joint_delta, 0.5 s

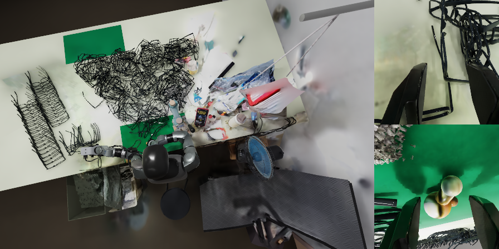R joints -71 -3 76 3 -93 -43 40, 158 154 17, 14 55 -82, -89 43 14, 44. L joints -46 29 75 12 10 47 17, 182 544 87, 13 86 -49, 99 -12 5, 35. Camera 77 -130 1133, 16 -3 -99, -18 -98 0

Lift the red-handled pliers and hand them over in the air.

R590352476315543529505501 L500500500500500500500501
